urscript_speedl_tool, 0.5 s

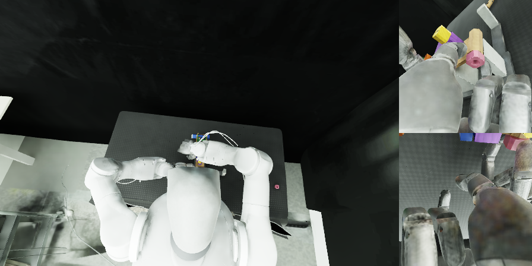R -59 1128 386, -2 100 4, 72 4 -69, 19, tips -41 -83 194, -37 -107 193, -21 -77 97, -3 -80 91, 17 -87 79. L -8 1148 308, 100 3 -6, -3 100 -4, 33, tips -46 80 195, -43 119 195, -20 80 100, 0 82 92, 19 85 84. Camera 1242, 2 90 43, 100 -2 0

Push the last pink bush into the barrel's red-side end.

speedl(in_tool([0.003, -0.007, -0.152, 0.00, 0.00, 0.00]), a=5) # right
rq_move(160) # right
set_thumb([-0.007, 0.015, 0.007]) # right
set_index([-0.005, -0.014, 0.005]) # right
set_middle([0.000, 0.000, 0.000]) # right
set_ring([0.000, 0.000, 0.000]) # right
set_little([0.000, 0.000, 0.000]) # right
speedl(in_tool([0.000, 0.000, -0.001, 0.00, 0.00, 0.00]), a=5) # left
rq_move(164) # left
set_thumb([0.000, 0.000, 0.000]) # left
set_index([0.000, 0.000, 0.000]) # left
set_middle([0.000, 0.000, 0.000]) # left
set_ring([0.000, 0.000, 0.000]) # left
set_little([0.000, 0.000, 0.000]) # left
